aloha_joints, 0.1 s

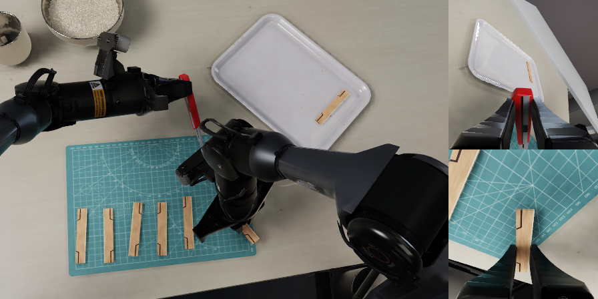R joints 49 103 -47 7 56 6, 147 -140 32, -23 -14 -96, 50 -87 1, 13. L joints -31 119 -68 72 -58 -93, 360 -69 109, 15 -95 -28, -57 -31 76, 17. Camera -2 -1 850, 31 -15 -94, -16 -98 10
[-0.544, 2.084, -1.182, 1.249, -1.010, -1.627, 0.17, 0.851, 1.798, -0.817, 0.126, 0.974, 0.110, 0.14]

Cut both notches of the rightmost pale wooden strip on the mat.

[-0.544, 2.083, -1.183, 1.252, -1.009, -1.629, 0.00, 0.786, 1.770, -0.791, 0.223, 0.946, 0.328, 0.00]
